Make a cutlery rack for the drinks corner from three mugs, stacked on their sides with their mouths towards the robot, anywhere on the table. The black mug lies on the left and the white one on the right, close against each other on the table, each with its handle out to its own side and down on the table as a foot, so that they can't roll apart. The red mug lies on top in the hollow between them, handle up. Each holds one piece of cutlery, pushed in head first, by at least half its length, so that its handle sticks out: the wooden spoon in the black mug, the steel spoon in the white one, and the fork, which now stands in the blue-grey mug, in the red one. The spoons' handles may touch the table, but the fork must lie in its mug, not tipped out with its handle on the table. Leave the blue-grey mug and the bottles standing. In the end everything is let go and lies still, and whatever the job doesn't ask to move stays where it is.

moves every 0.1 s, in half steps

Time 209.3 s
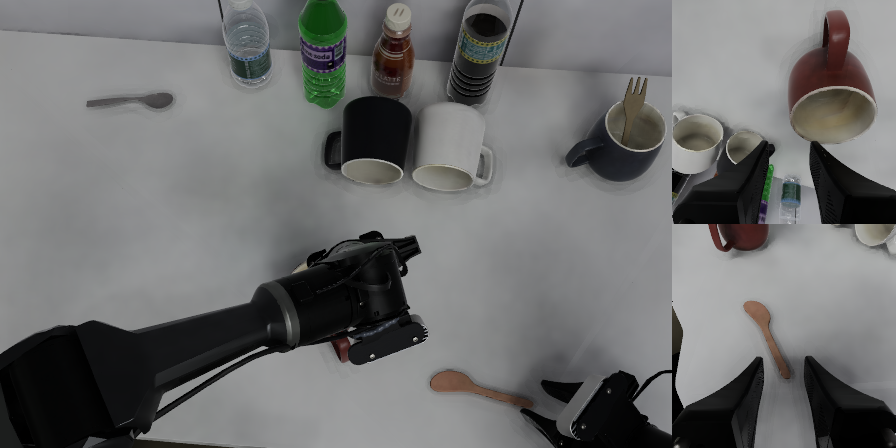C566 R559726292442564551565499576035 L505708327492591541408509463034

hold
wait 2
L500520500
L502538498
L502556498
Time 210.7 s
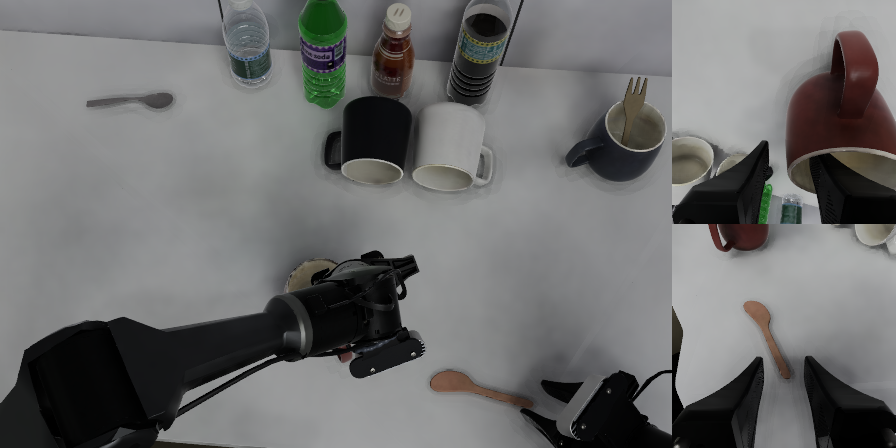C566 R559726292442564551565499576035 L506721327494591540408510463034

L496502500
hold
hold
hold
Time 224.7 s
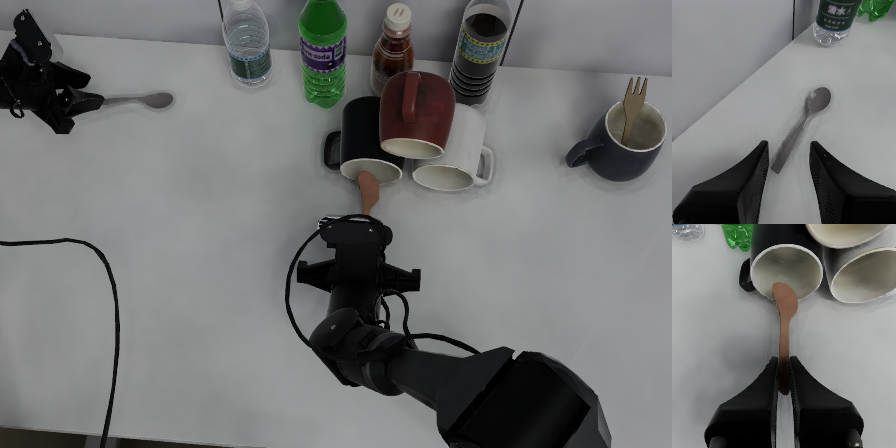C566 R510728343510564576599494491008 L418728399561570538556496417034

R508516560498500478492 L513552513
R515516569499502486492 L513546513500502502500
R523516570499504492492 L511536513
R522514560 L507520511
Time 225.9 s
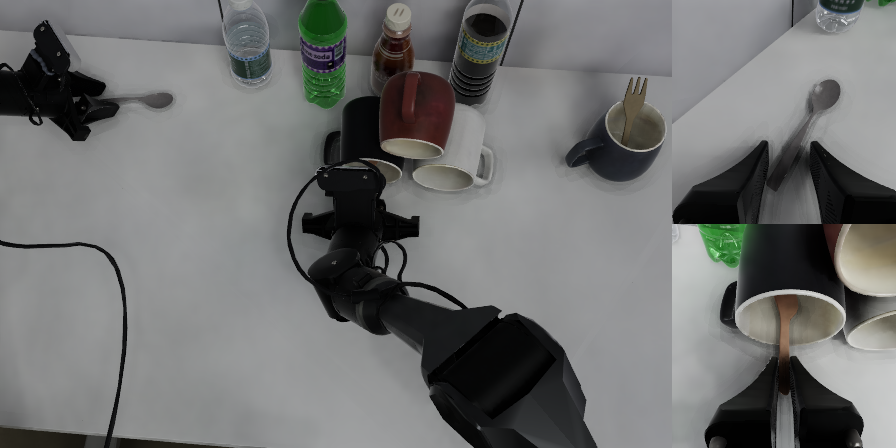C566 R512733361516562577599486491008 L421735401561570537555496417034

R502506498
R502504498
R502504498
R502504498
hold
R500502498500500500538 L500502500500500500465
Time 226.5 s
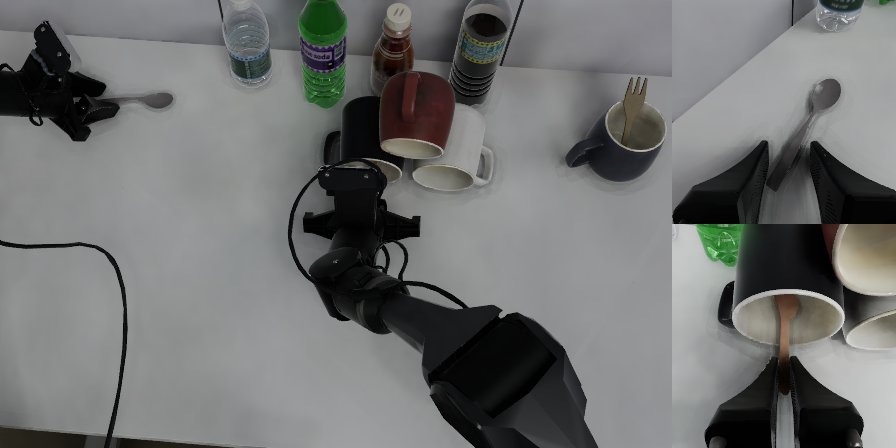C566 R512733361516563576599487490013 L421735400561570537555496417028

R500502498500500500538 L500500500500500500465
R502502498500500498528 L500500500500500500479
R504496500502500498508 L500504498500500498492
R502494502 L500502498500500500492
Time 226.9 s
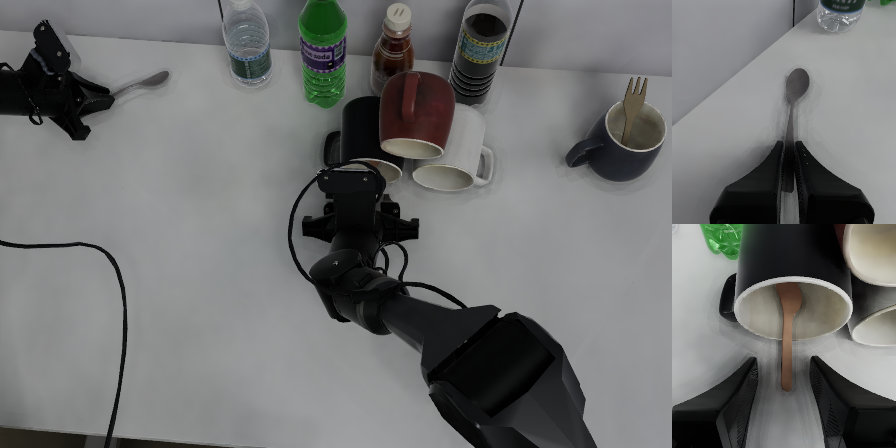C566 R512735360515564575599487492045 L421735401561570538555497417008

R502494502 L500502498500500500492
R502492502 L500502498
R498466484 L507472493494498501492
R495438468502500502500 L515440491490496501492
R506390477511500509500 L546422477477486508492
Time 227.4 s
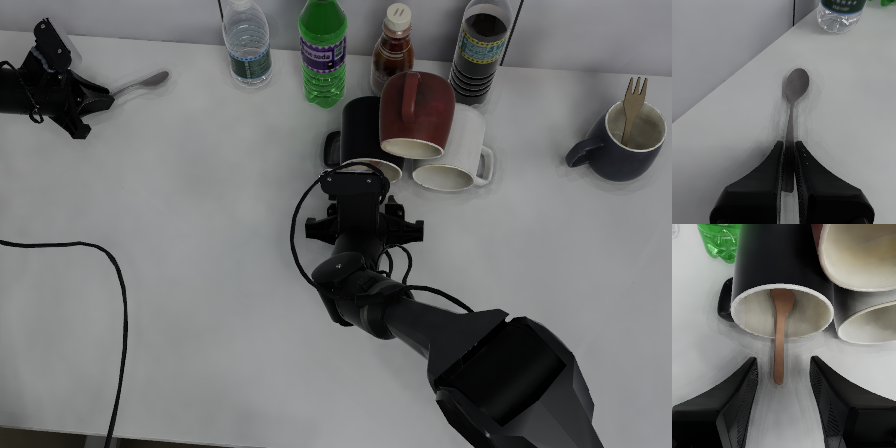C566 R513732358516564575599486491045 L421734400560571537557495418008

R511354491518498516500 L575408467465478513492
R529336509524498522500 L592414455462470520492
R542332522526498524500 L592424451464464524492
R557340531528498523500 L585436448470458525492
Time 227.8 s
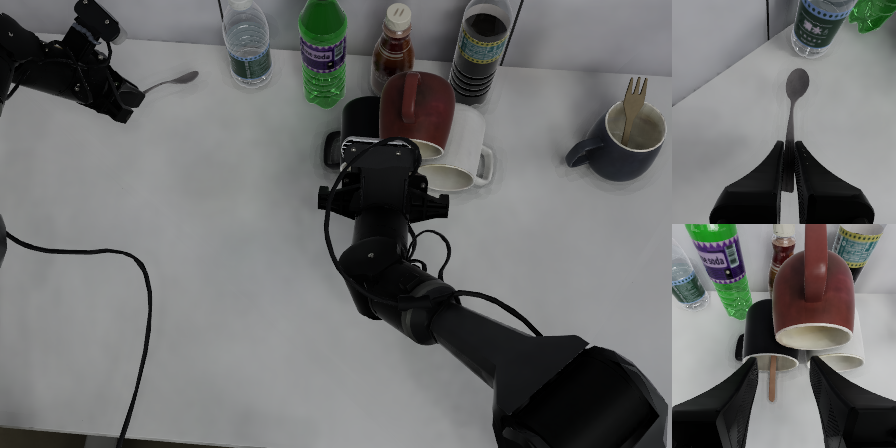C566 R517707358510556582599496491045 L434722393548583527567485427008

R566346534530496521500 L579442448476454526492
R585368548530494517500 L583452448485454528492
R598388563527492513500 L589458443489456527492
R618430575519492506500 L595466439497458526492
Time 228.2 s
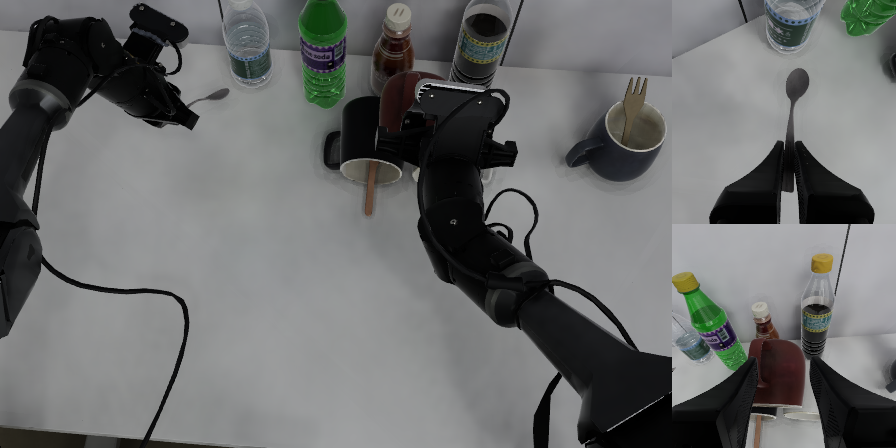C566 R534683368504541591599508492045 L451716381525594523585490449008

R628464580510494499500 L598470436502460526492
R634498576500494496500 L602470434510464523492
R635522571493496493500 L606470432516466521492
R638546555485496493500 L610470427526470516492
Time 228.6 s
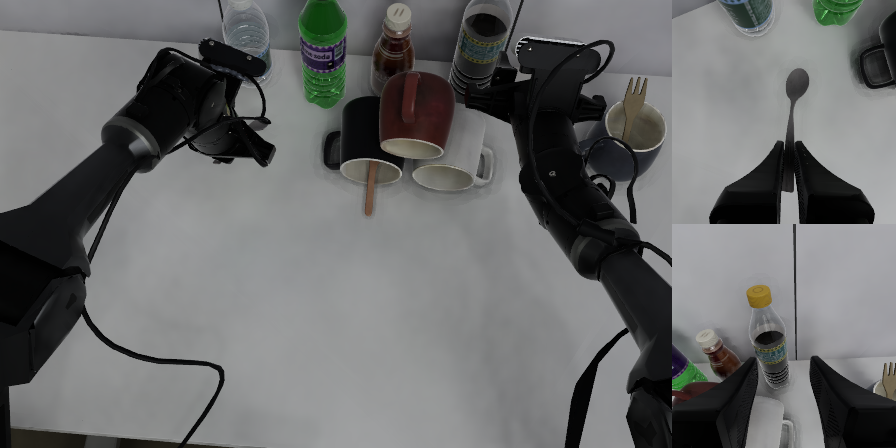C566 R558683380504541591600506493045 L469714368505596527593505465008

R641558541481498492500 L611468425531474511492
R643564524477500492500 L615466423536480503492
R644566512475502492500 L617462420540482496492
R629568500477500494500 L621460418541486488492
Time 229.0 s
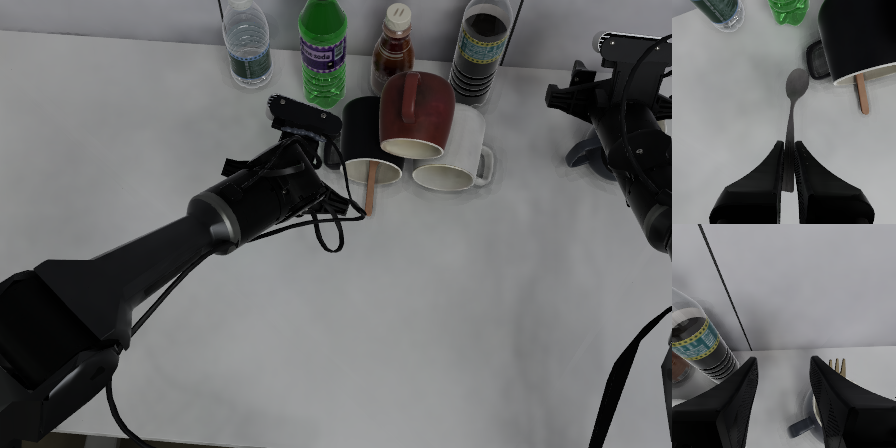C566 R582695383508552585599502490045 L488712352497590543596515476008

R576542499480500496500 L582466450531492487492
R564542494480500496500 L586466450532494483492
R550536495480500496500 L603472444534496477492
R545538492480500496500 L632476427537496470492
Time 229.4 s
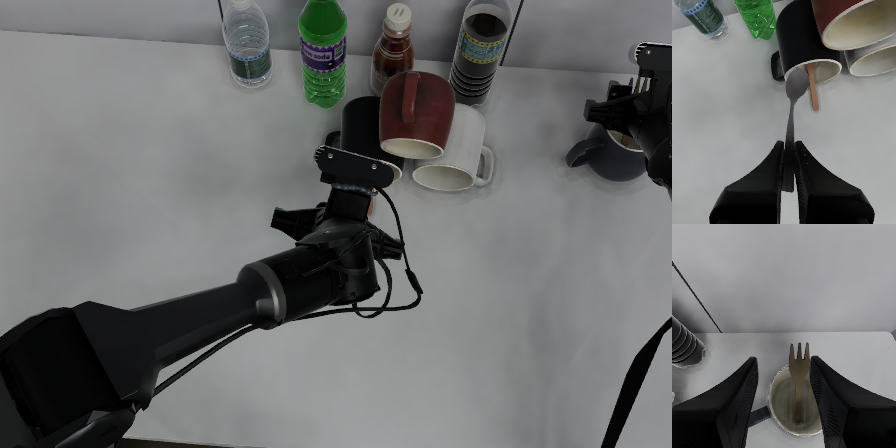C566 R594703382509561579600497491045 L504710341502582557598511481008

R533526493486502497500 L651508441533500467492
R518510498494500499500 L649542464527498469492
R506500503 L619570505518494478492
R503494506 L591580531513492485492
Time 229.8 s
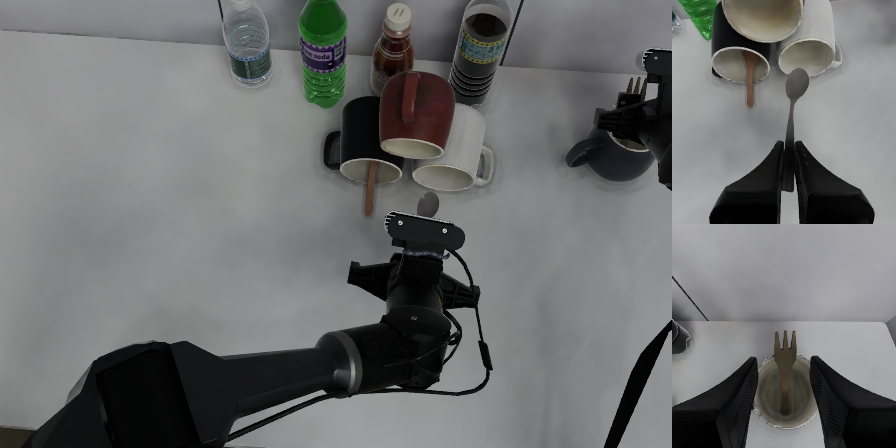C566 R596706380510564576600495491045 L525720334511574567598501483008

R502494504 L560566540509492491492
R502496504 L542550538507494493492
R502496504 L523518528505494493492
L512496521505496493492
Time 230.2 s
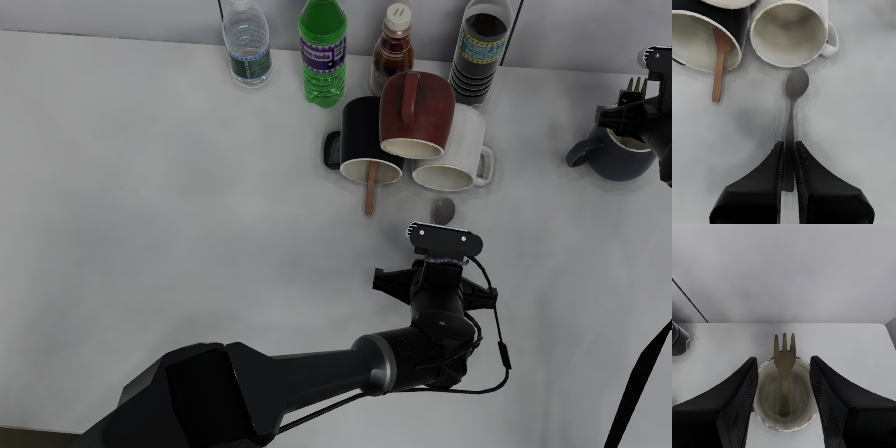C566 R597705381510564576600496491045 L531731338510573568599500485008

L508482517505498493492
L506480516506498495492
L505480514506498495492
L505480514506498495492
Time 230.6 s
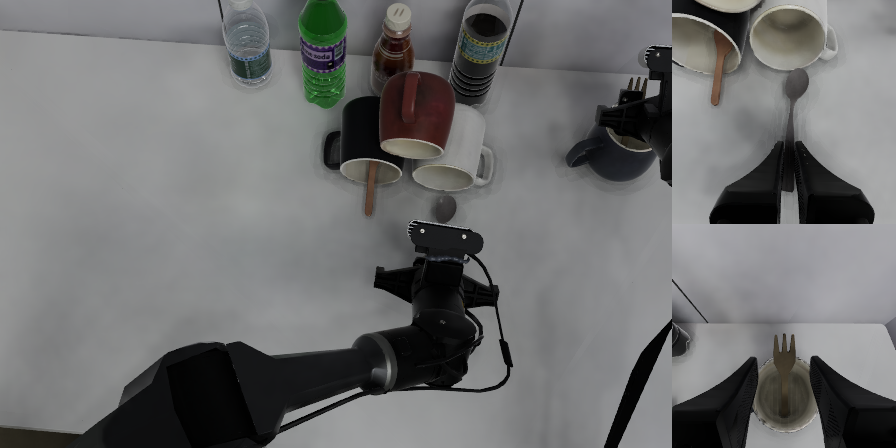C566 R597705381510564576600496491045 L532730338511572569599499485008

L503484512
L501490508
L500494504
hold
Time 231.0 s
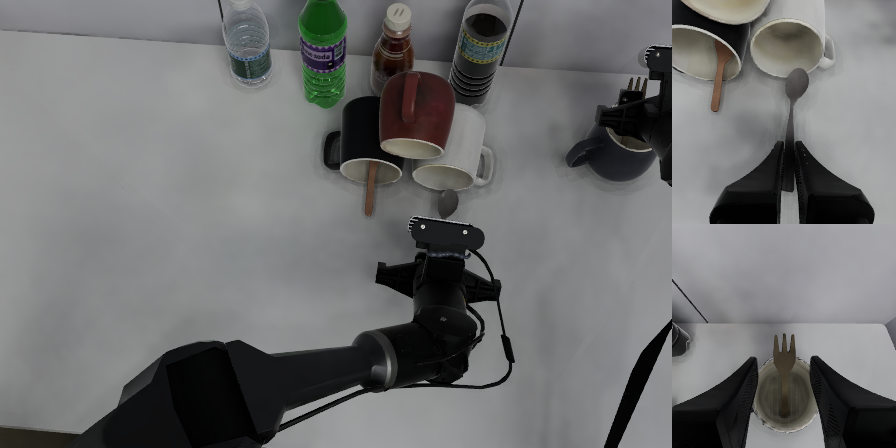C566 R597705381510564576600496491045 L532729340512571570599498486008

hold
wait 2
R503508512498498504500 L498500516502492500492
R508514525497494506500 L499500530504484502492
R507522533497494506500 L503508552504482502492
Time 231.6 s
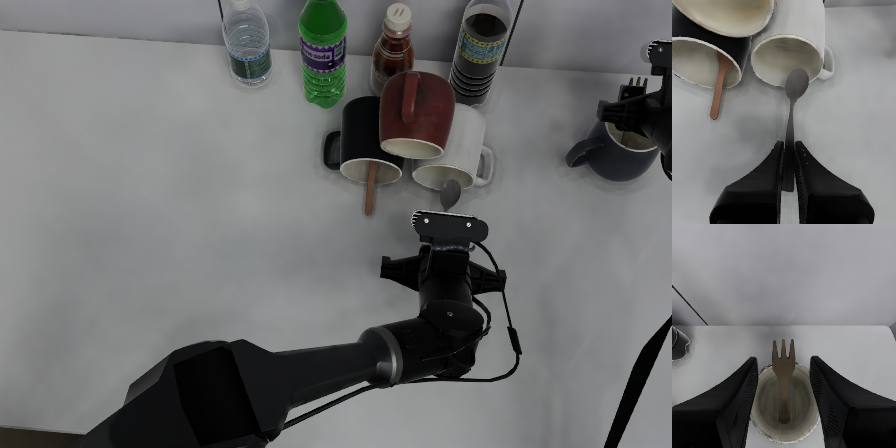C566 R598706384507565576600498492045 L534727343509568572599497490008

R505528534496494504500 L502518566502482504492
R501524528 L503526568498490504492
R498520520 L500528566497496506492
R499510512 L499528556496500504492
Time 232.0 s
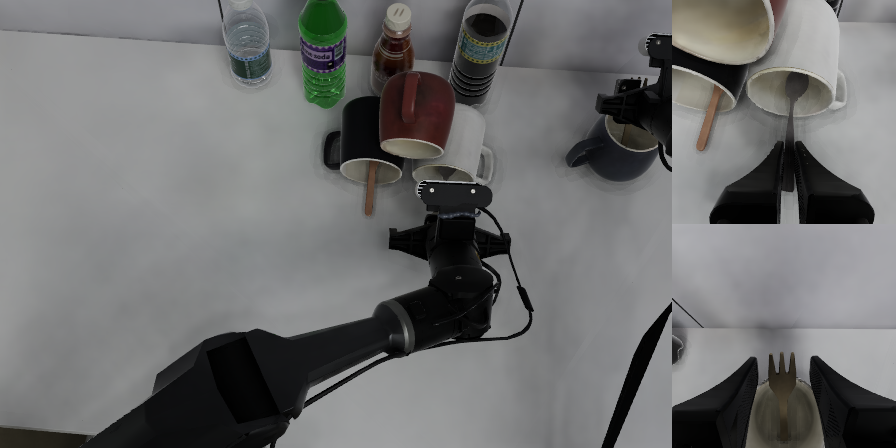C566 R598710388505566575600500494045 L535730355504567574600497496008

R499504506 L496526547
L501524530
L502522518
L501518508
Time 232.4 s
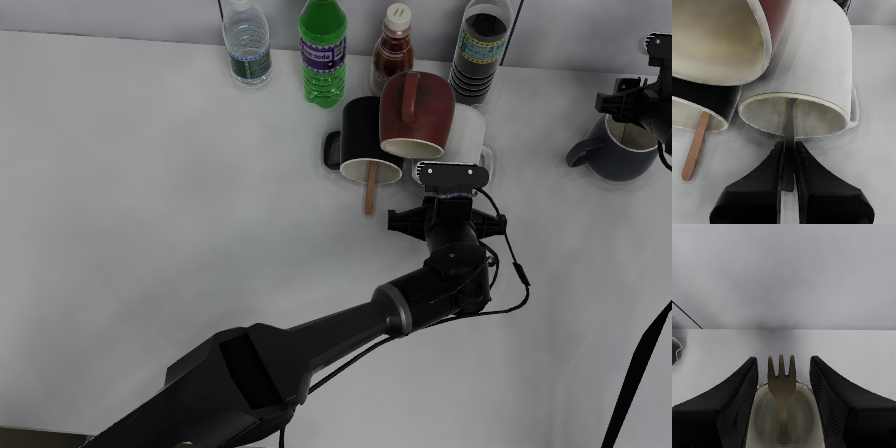C566 R598711389505566575600500494045 L535732361504567574600498497008

L500514500
L500510498
L502508496
L500508496
